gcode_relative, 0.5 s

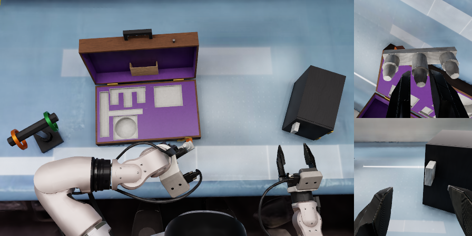R 249 -261 97, 100 6 -8, 6 -100 0, 59. L 239 46 100, 28 -19 -94, -45 84 -31, 20. Camera 98 33 940, 27 0 -96, 0 -100 0

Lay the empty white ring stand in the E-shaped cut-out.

T1 G91 G1 X0.0 Y0.0 Z0.0 A0.0 B0.0 C0.0 S59.8
T2 G91 G1 X14.4 Y3.6 Z7.1 A-9.0 B-0.1 C11.1 S0.0
